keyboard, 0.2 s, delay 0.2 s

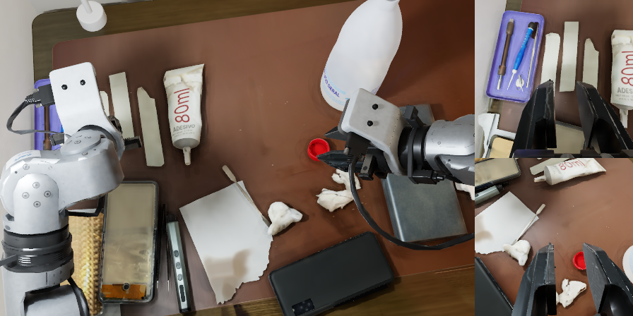R 114 586 211, -70 67 25, 34 0 94, 25. L -176 606 247, -17 79 59, 96 0 28, 20. Camera 712, 0 95 32, 100 0 0

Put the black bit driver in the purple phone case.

esc
